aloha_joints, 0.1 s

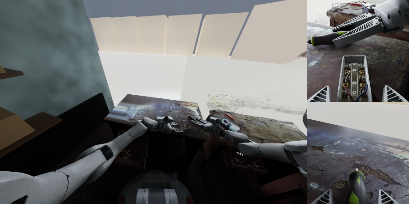R joints -2 -63 -108 -56 93 40 29, 640 -387 26, 83 43 -34, 46 -89 1, 58. L joints 24 14 46 -72 -12 14 -38, 540 -213 27, 25 -86 -44, -96 -28 0, 67. Base. Camera 43 29 646, 82 -1 -57, 0 -100 2
[0.416, 0.238, 0.804, -1.264, -0.211, 0.243, -0.661, 0.56, -0.041, -1.104, -1.878, -0.976, 1.618, 0.703, 0.510, 0.48, 0.000, 0.000, 0.000]

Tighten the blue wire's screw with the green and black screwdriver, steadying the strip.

[0.413, 0.307, 0.786, -1.471, -0.215, 0.460, -0.668, 0.60, 0.094, -1.291, -1.934, -1.244, 1.483, 0.575, 0.403, 0.58, 0.000, 0.000, 0.000]
